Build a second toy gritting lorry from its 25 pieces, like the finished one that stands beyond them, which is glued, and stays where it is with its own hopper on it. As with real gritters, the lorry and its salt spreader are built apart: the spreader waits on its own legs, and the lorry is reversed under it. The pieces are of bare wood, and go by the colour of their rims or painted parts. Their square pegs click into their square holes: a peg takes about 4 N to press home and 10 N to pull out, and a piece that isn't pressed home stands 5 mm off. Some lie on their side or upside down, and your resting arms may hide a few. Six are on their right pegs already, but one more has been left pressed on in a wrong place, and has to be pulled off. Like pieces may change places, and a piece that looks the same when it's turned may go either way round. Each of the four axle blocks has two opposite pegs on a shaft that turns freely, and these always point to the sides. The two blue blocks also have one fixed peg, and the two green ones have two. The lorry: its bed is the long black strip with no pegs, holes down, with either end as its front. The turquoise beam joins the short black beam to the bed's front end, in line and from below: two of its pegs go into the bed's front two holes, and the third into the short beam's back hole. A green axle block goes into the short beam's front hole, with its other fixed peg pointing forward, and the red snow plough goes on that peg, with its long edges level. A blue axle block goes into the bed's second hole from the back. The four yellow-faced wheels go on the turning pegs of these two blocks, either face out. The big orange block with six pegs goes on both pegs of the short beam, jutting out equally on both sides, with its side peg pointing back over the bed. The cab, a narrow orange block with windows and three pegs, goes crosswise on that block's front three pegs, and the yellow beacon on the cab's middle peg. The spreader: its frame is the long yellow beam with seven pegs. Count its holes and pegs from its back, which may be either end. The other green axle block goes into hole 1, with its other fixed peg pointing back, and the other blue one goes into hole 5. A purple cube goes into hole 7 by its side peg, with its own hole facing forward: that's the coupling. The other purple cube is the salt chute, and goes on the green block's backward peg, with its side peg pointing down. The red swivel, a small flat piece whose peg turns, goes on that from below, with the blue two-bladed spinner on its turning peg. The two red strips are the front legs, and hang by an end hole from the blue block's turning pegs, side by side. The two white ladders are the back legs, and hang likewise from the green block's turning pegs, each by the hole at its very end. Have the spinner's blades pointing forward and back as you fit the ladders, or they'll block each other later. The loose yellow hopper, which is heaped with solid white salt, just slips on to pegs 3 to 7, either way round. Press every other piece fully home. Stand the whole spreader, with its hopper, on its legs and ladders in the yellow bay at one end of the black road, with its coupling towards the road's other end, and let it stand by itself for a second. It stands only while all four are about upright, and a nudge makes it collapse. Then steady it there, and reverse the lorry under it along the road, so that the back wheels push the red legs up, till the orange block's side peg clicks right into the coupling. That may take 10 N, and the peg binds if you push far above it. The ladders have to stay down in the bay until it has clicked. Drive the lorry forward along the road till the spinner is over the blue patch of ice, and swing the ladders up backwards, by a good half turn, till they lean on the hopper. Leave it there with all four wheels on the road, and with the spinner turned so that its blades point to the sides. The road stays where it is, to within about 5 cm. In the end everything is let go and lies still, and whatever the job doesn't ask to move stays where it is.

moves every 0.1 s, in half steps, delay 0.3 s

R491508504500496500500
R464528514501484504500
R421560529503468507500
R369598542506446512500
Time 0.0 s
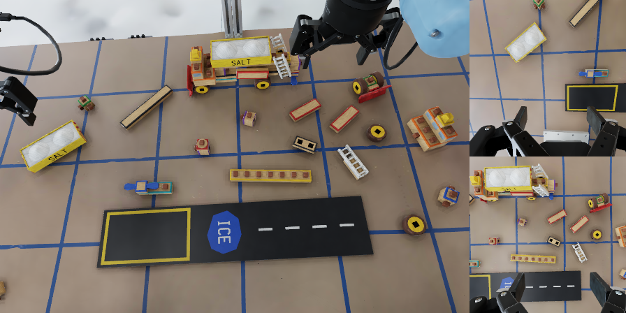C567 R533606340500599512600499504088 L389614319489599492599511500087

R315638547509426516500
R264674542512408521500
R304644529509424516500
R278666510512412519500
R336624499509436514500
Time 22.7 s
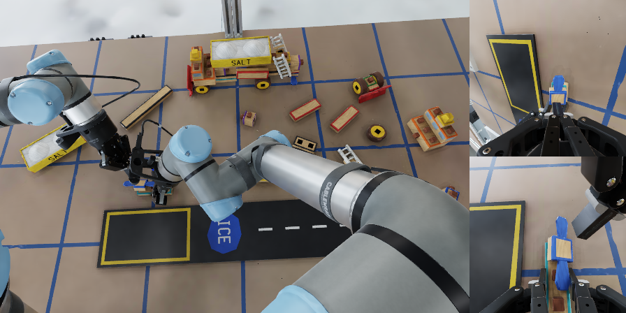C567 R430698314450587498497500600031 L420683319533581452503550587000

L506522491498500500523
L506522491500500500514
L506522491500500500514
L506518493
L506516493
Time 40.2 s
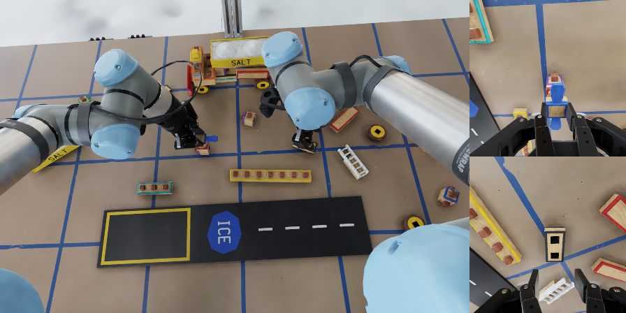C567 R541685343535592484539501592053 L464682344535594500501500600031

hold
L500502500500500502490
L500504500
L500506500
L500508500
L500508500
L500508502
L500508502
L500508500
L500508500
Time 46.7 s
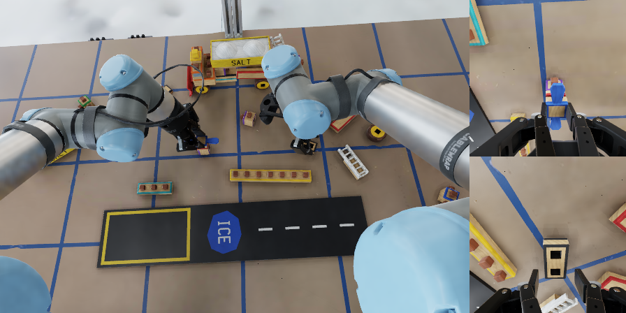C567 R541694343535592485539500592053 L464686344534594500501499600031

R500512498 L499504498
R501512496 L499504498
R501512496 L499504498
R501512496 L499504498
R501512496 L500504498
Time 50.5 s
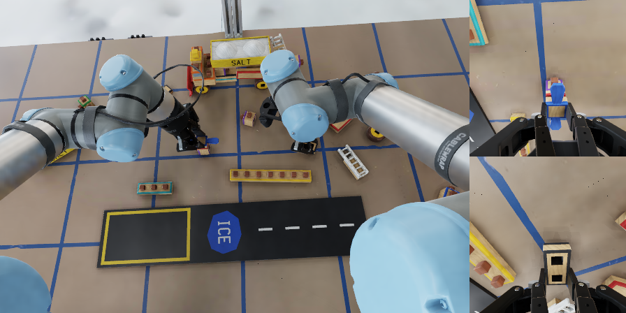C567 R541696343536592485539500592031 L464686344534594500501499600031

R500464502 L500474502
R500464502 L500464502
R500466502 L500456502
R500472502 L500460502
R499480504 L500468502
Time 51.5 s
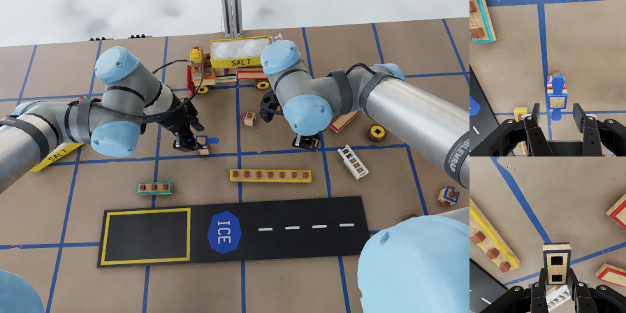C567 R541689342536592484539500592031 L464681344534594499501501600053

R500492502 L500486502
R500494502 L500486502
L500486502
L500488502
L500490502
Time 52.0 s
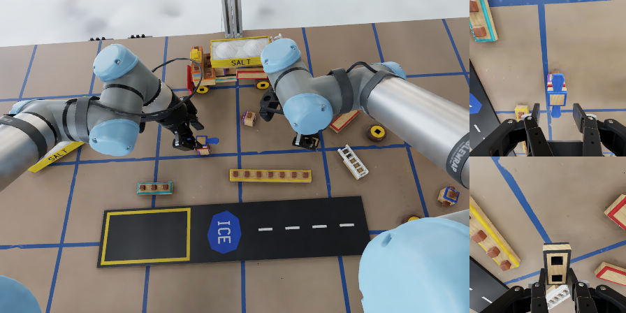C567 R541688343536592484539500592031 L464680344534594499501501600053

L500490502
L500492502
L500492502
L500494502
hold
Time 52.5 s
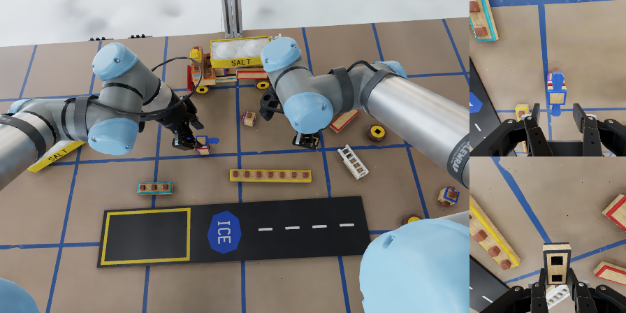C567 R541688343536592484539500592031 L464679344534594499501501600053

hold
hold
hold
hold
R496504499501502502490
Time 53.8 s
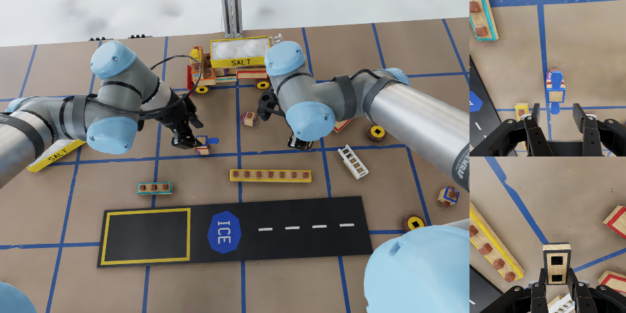C567 R537690343529595488542498591031 L464678344534594499501501600053

R359460488544516576490
R355438479545512580490
R356418467547508583490
R361398453545502582490
R368382439543496580490
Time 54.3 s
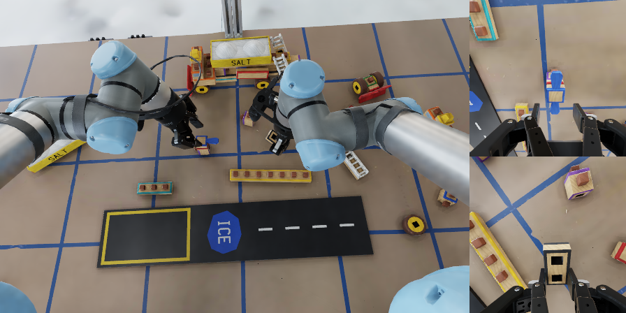C567 R520690342498600506552496585031 L464678344534594499501501600053

R380372425542492575490
R393368412539488571490
R407370405537486564490
R423378400532484557490
R438392405526486547490
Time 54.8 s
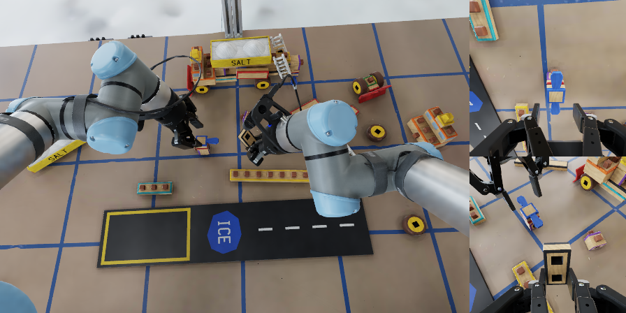C567 R497675335455584530555500584031 L464678344534594499501501600053

R452410417522486538490
R468434435516490528490
R479456456510492519490
R489474475506496510490
R495486487503498505490
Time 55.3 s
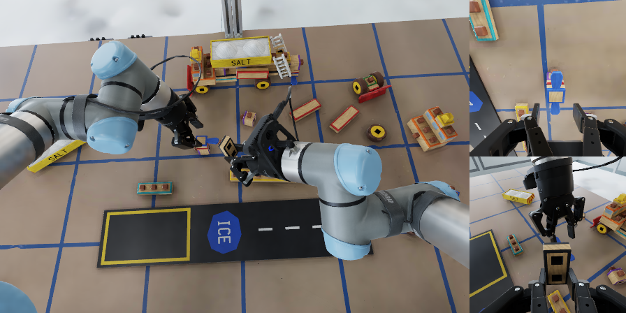C567 R486658322431562538549501587031 L464678344534594499501501600053

R497492493
R499496496
hold
hold
hold
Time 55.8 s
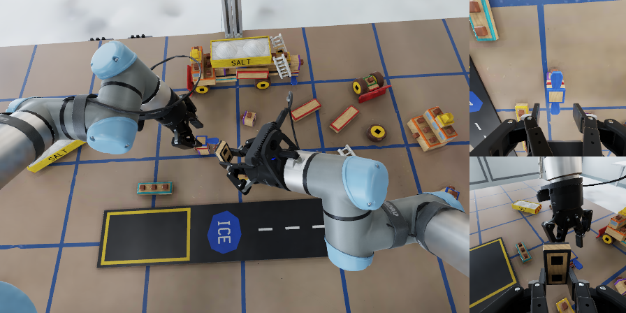C567 R484654318427557538547500589031 L464678344534594499501501600053

hold
L500502498
L502502490497506497500
L505504481491512494500
L508504467486520489500
L510502457479528483500
L513498445475534476500
L515490436471540467500
L519480428468542460500
L522468425468542452500
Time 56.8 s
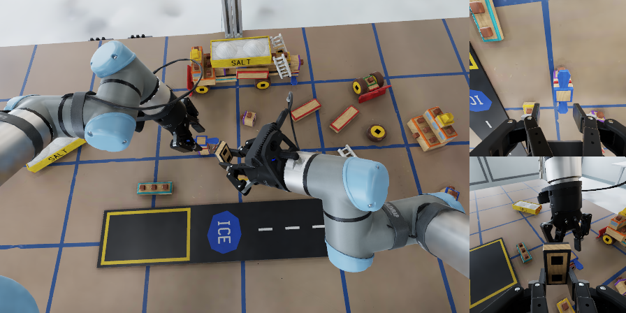C567 R484654317427556538547500589031 L465679340538592491508506599053

L523452425469540446500
L525438430471536438500
L525424436472530434500
L525410446475524431500
L524402458479516430500
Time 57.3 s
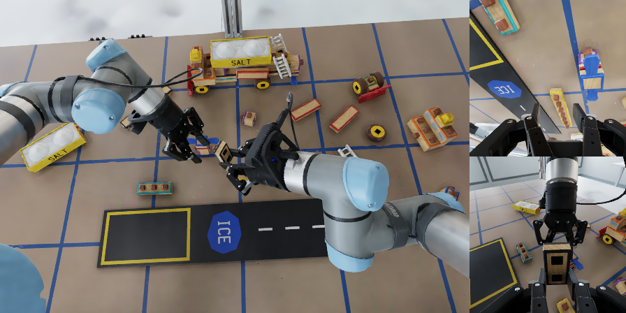C567 R484654317427556538547500589031 L468675329552579467532517593053

L523394472483510430500
L520394486487502431500
L517394498490496436500
L513400507493492443500
L509410514493490449500
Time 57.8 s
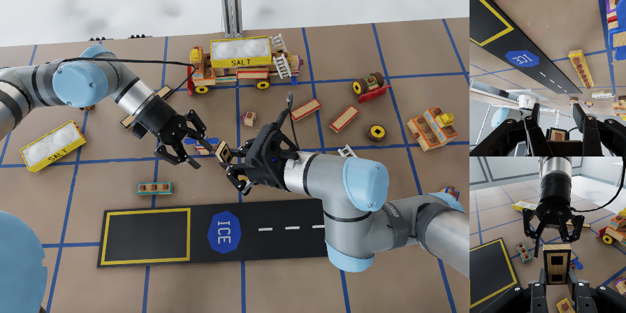C567 R484654317427557538547500589031 L472662321570552451549514586053

L506422518495488458500
L502438519497490467500
L500456516499490477500
L499472512499494485500
L500484508500496492500
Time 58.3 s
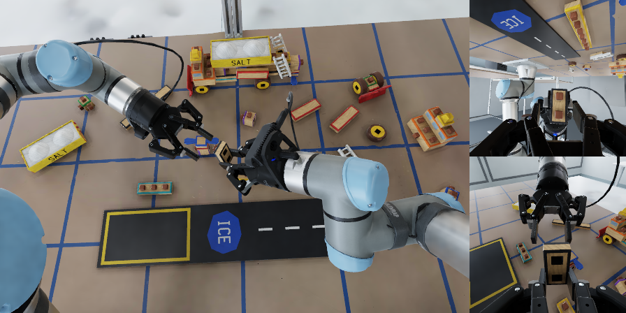C567 R484654317427557538547500589031 L474648321583527452549503587053

L499492506
L499496504
hold
hold
hold
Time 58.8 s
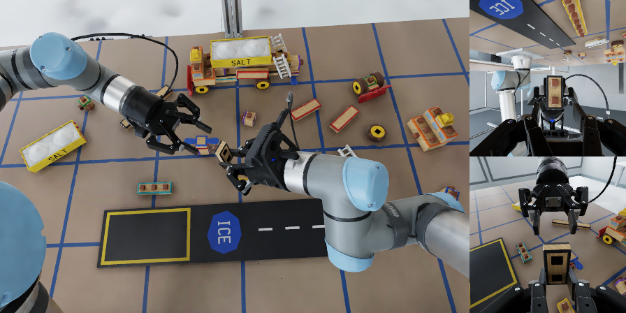C567 R484654317427557538547500589031 L474644323587520454547500589053

L502500500
L504502499
L510502494
L514504491
L519506488
L522504485
L522504485
L519502488
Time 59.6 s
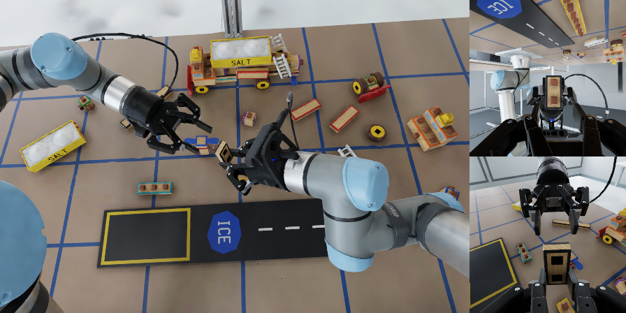C567 R484654317427557538547500589031 L474644323587520455546500589053

L517502488
L517502490
L517502490
L515502489
L512500491
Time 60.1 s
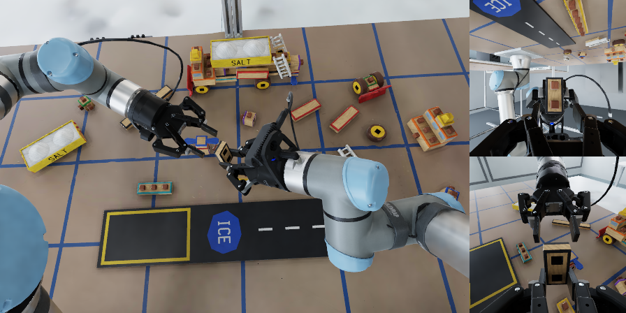C567 R484654317427557538547500589031 L477645322587520455546500589053

L512500491
L512500493
L512500493
L510500492
L510500492
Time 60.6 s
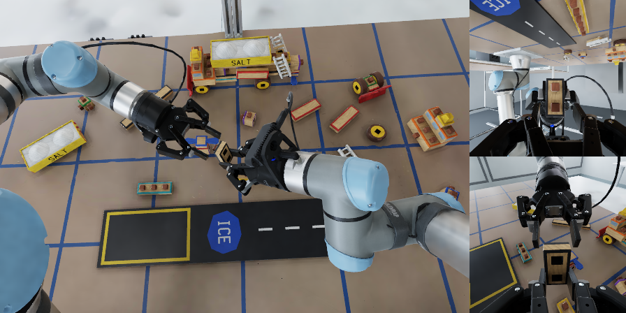C567 R484654317427557538547500589031 L479645320587520455546500589053

L510500494
L510500494
L508500494
L508500494
L508498494
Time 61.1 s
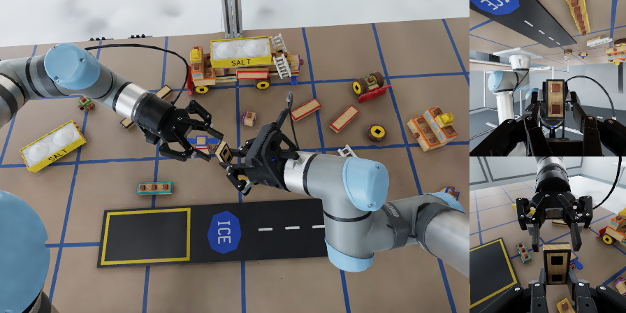C567 R484654317427557538547500589031 L481645320587520455546500589053

L508498494
L508498494
L508500494
L510500494
L510500494
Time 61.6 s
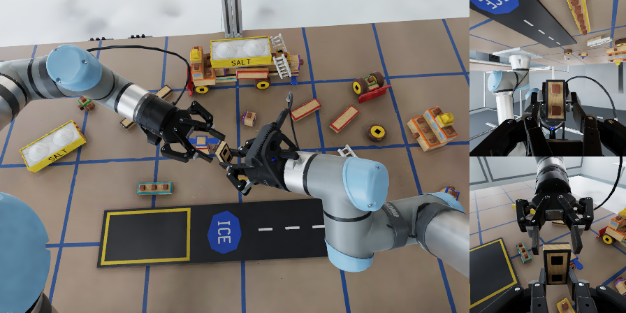C567 R484654317427557538547500589031 L482646319587520455546500589053

L507500496
L505498495502500500460
L503498497502500500460
L503498497502500500460
hold
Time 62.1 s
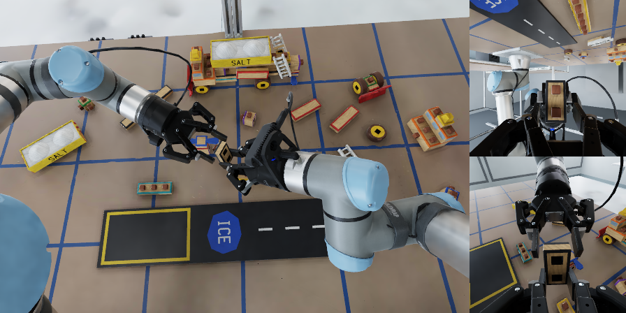C567 R484654317427557538547500589031 L483646319587520455546500589053

L502498499500500500463
L502500499500500500469
L502500499500500500469
L500500498500500500469
hold
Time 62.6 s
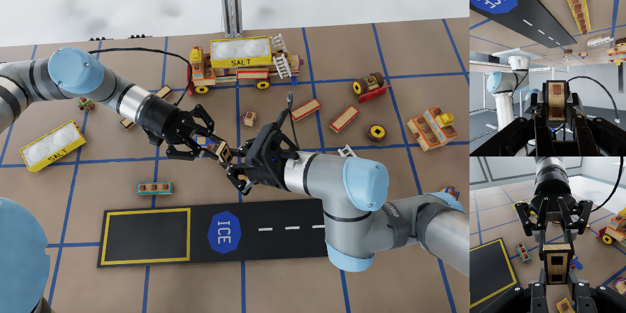C567 R484654318427557538547500588031 L483646318587520455546499589031

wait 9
R500500500500500500520
R500500500500500500520
R502498499500500500520
R505496497500500500520
R510492494500500500518
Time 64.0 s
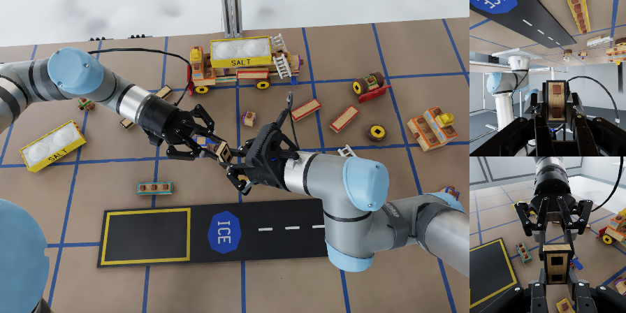C567 R484654318427557538547500589031 L483646318587520455546499589031

R516488491
R521484488
R528480486
R530478484
R530476484
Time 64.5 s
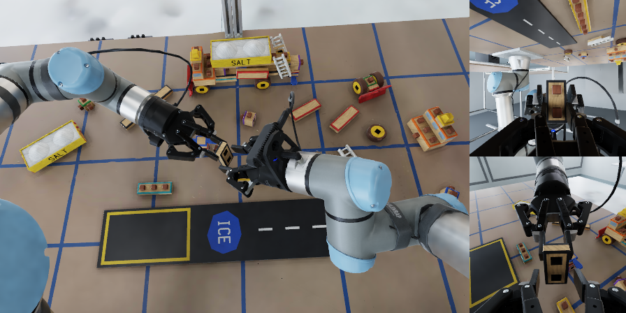C567 R485653317427556538546500589051 L483646318587520455546499589031

R528478486
R524480487
R519486488
R514490491
R510494494
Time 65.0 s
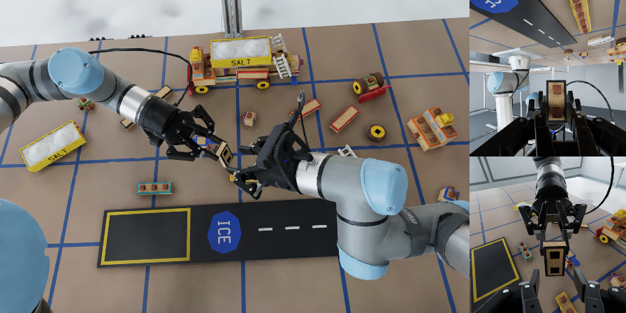C567 R489649315427556538546500589051 L483646318587520455546499589031

R507496496
R505498497
hold
hold
hold
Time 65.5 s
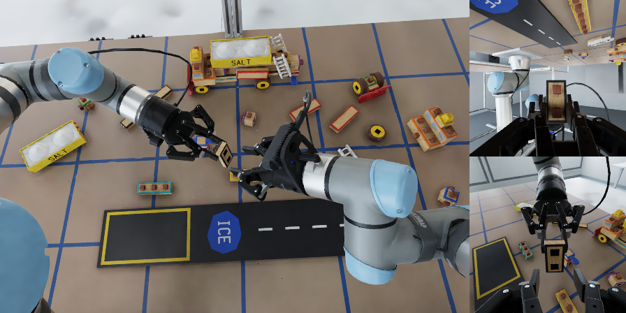C567 R491648314427556538546500589051 L483646318587520455546499589031

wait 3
L500502500502500499490
L495508495513504497490
L486518489530508493490
L476530480550516489490
L468542472569522485490
L458554468586528483490
L451564464601536480490
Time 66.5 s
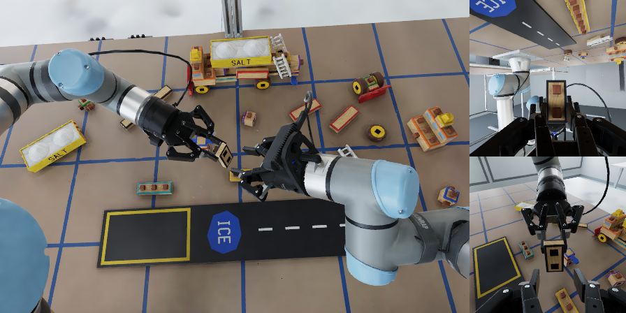C567 R491648314427556538547500589051 L482647318587521455547494588031

L445570463609542480490
L440576466616546480490
L436578467617550482490
L435578471615552483490
L436574475610552486490
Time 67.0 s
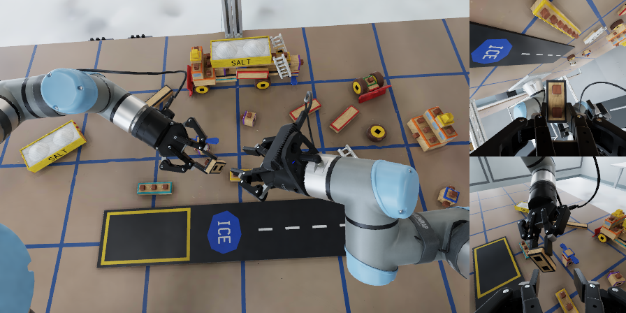C567 R491648314427556538547500589051 L476655313582534455557453568031

L441566480599552490490
L446558485588546494490
L455546490571540496490
L467534492552530498490
L479522495533520497490
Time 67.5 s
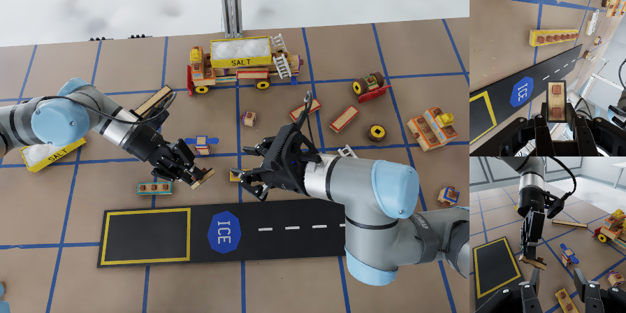C567 R491648314427556538547500589051 L467666309574553460562423514031

L486512497519512498490
L492506498510506500490
L496502499
hold
hold
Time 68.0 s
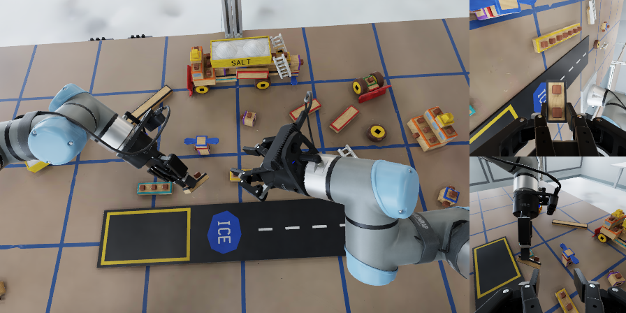C567 R491648314427556538547500589051 L462672307570562464561422484031

hold
hold
L498500500502502499490
L492508498511508498490
L482516496525516498490
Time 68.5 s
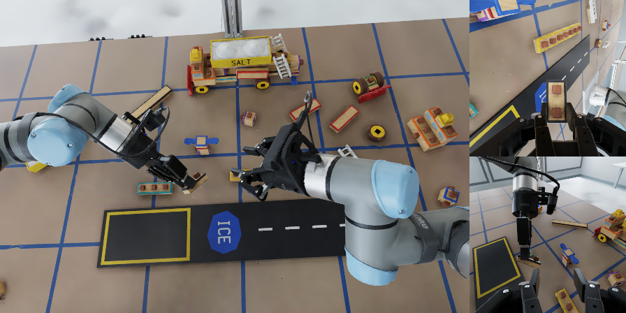C567 R491648314427556538547500589051 L462672307569563464561423483031

L470528495541526499490
L460538495557538501490
L448546496571548502490
L439552496581558504490
L431554498587566506490
L426554499590572511490
